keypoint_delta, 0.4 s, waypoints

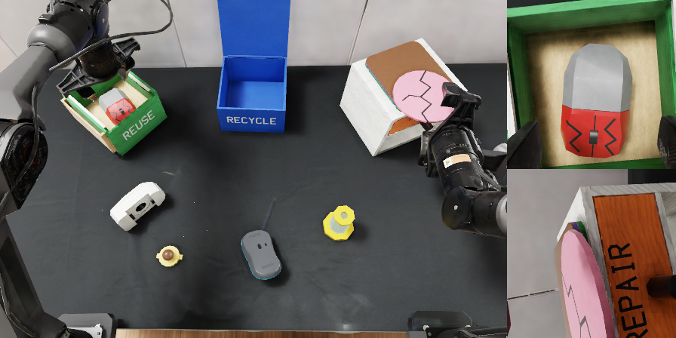R 315 564 384, 12 32 94, -3 95 -31, 100. L -314 584 485, -24 95 21, 71 2 71, 67. Camera 718, -3 90 44, 100 3 0

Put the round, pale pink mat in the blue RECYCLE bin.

R498482508500465493502473525 L500500500503500503497500497
